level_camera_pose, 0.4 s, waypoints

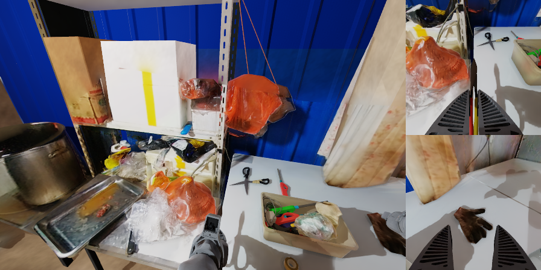R 683 510 351, 66 62 43, 55 -1 -83, 97. L 52 579 378, 19 64 74, 97 1 -26, 16. Base. Camera 662, 0 44 90, 100 -1 0
R671628338566562543555499417097 L513645345519564574597501474016 B500500500

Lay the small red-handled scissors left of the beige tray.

R671628338566562543556499417097 L525651349523568570595501468000
